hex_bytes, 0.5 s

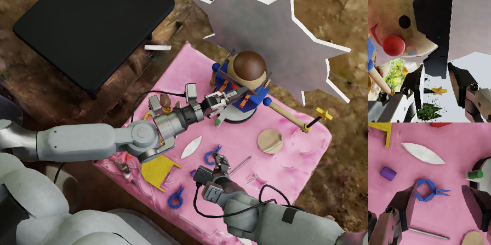R 77 1163 189, -17 80 58, 39 -48 78, 56. L 156 963 340, 91 1 41, 1 -100 1, 28. Camera 1275, 0 97 26, 100 0 0

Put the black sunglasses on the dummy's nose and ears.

8008008008008008006F881C77E7FE7EC7F181DFFF
